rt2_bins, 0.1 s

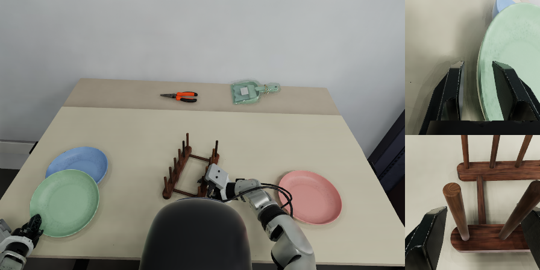R 369 24 45, 21 88 -43, 97 -24 -1, 63. L 250 463 28, 91 22 -36, 41 -69 60, 26. Camera -66 2 731, 70 2 -72, 6 -100 3

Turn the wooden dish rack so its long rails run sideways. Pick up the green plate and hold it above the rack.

0 128 128 128 128 128 128 82 128 128 128 128 128 128 183
